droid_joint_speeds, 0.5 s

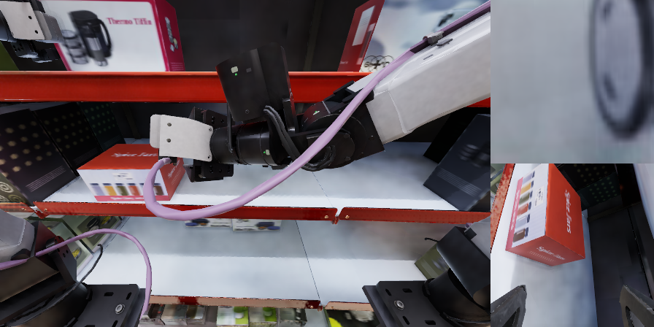R joints 73 91 54 19 16 -57, 188 133 552, 54 78 -31, 53 -4 85, 66. L joints 41 85 84 -15 67 102, 387 439 744, 89 -45 -11, -12 0 -99, 64. Camera -94 29 691, 85 -1 -53, -1 -100 1

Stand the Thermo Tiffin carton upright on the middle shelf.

[0.00, -0.34, 0.09, -0.39, -0.03, -0.07, 0.32, -0.19, -0.02, 0.06, -0.16, -0.07, 0.01, 0.28]
